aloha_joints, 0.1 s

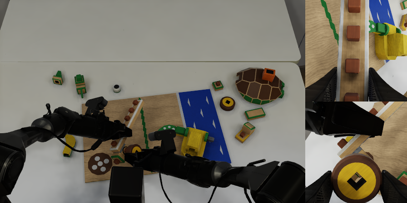R joints 49 95 -38 -26 -24 59, 240 41 138, 42 77 -48, 52 -64 -57, 51. L joints -18 95 -48 -71 36 45, 319 85 120, 28 -67 -68, -21 -74 64, 31. Camera -239 -34 1082, 58 3 -82, 6 -100 0
[-0.308, 1.658, -0.841, -1.242, 0.620, 0.792, 0.31, 0.861, 1.665, -0.664, -0.450, -0.421, 1.027, 0.51]

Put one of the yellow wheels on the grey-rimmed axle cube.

[-0.308, 1.658, -0.841, -1.242, 0.620, 0.792, 0.00, 0.834, 1.677, -0.705, -0.530, -0.383, 1.089, 0.11]
